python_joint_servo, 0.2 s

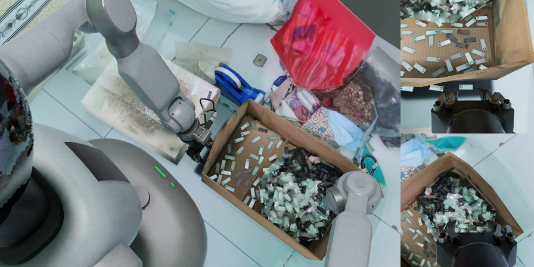R joints -9 36 -41 81 143 -34 66, 481 -345 203, 7 -3 -100, -43 -90 0, 69. L joints -4 -71 104 -76 -73 16 -4, 349 7 28, 9 -33 -94, -96 -27 1, 43. Camera 140 -198 1355, 18 20 -96, 75 -66 0
right.servo_j([-0.153, 0.631, -0.724, 1.418, 2.491, -0.599, 1.145])
right.gripper.move(0.069)
left.servo_j([-0.062, -1.240, 1.815, -1.323, -1.267, 0.287, -0.063])
left.gripper.move(0.043)

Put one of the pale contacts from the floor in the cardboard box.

right.gripper.move(0.070)
left.servo_j([0.002, -1.264, 1.770, -1.232, -1.226, 0.292, -0.033])
left.gripper.move(0.044)
